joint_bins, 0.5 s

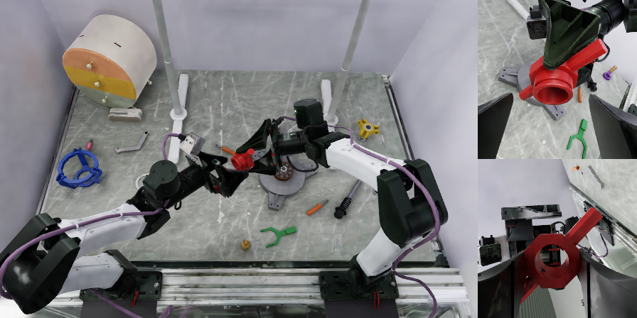R joints 24 96 58 -3 -57 77, 278 -5 189, 3 94 -35, -39 -31 -87, 57. L joints -40 69 22 45 10 -26, 254 29 191, 63 -78 -3, -69 -57 45, 90. Camera -175 42 954, 51 -4 -86, -1 -100 4

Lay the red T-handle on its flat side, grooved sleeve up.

128 128 128 128 128 128 46 126 144 136 137 125 127 254
